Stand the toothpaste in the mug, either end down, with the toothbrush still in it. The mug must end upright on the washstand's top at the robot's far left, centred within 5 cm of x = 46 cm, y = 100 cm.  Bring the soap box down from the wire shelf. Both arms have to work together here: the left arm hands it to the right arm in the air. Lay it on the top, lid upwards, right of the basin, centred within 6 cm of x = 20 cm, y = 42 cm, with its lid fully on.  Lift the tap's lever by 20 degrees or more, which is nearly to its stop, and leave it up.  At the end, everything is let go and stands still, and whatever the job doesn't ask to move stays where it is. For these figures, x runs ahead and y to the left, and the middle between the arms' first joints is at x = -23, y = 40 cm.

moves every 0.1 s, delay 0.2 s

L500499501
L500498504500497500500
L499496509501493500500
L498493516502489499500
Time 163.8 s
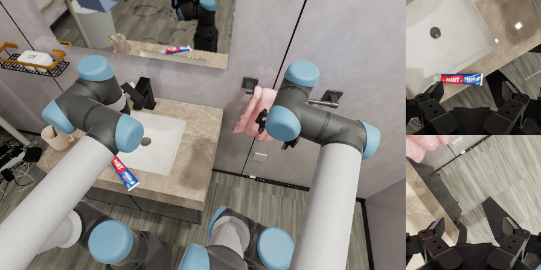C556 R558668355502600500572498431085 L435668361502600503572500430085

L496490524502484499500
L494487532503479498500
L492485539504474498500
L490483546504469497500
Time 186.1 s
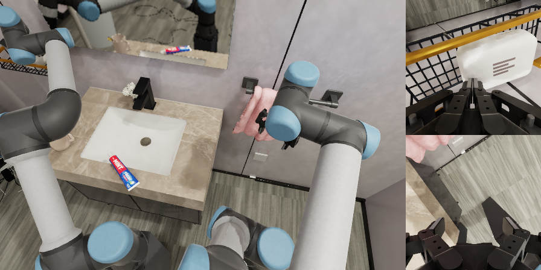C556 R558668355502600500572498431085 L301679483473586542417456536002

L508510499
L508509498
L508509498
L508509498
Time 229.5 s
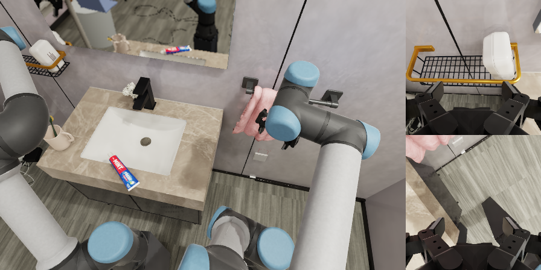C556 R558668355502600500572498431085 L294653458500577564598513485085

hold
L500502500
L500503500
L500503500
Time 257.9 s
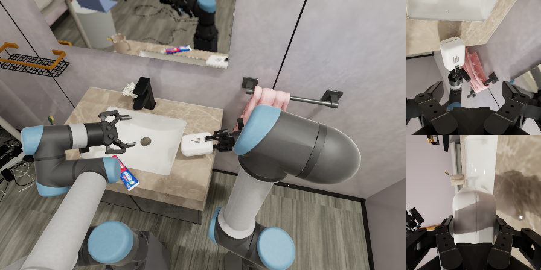C556 R506716380402518503518598494055 L438668365573550546478453586085

R525516501505513514490
R522513501505513512490
R519511501504511510490
R515508501503509508490
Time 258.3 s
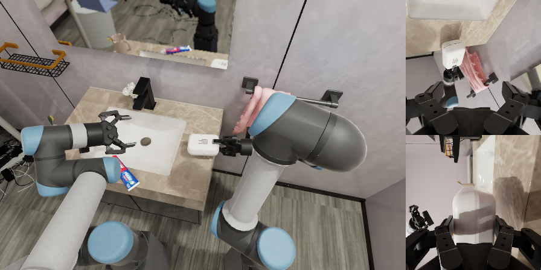C556 R513719380401506514506600498055 L438668365573550546478453586085

R510506500502507505490
R506504500501505503490
R503503500501503502490
R501502499
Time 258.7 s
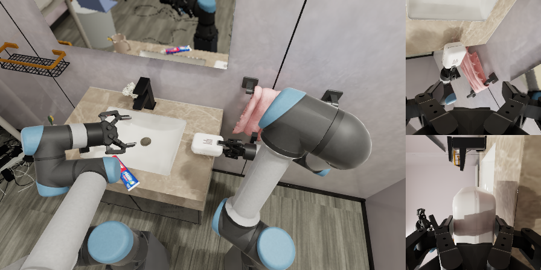C556 R516721380402501519501600500055 L438668365573550546478453586085

R501501499
hold
hold
hold
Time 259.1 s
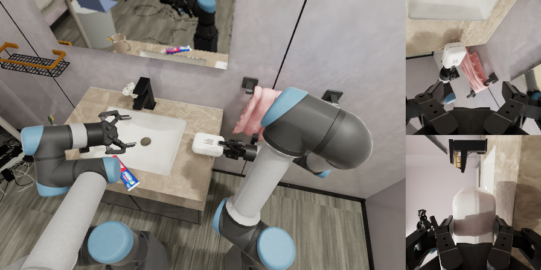C556 R516721380402500521500600500055 L438668365573550546478453586085

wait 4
R499504500
R500509500
R500513500
R500516500
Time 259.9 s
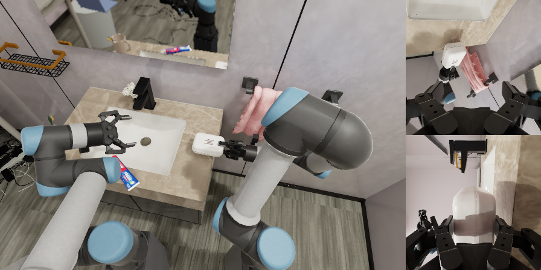C556 R516722380402500521500600500055 L438668365573550546478453586085

R499517500
R499517500
R499516500
R499514500
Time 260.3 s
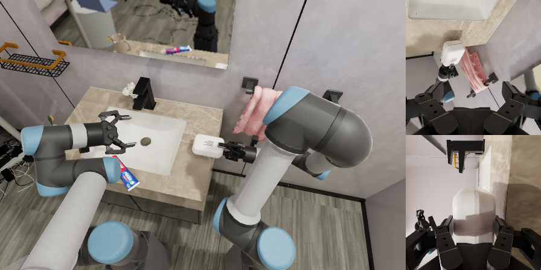C556 R516726380402500521500600500055 L438668365573550546478453586085

R499510500500500500525
R499506500500500500525
R500504500500500500525
R500502500500500500525
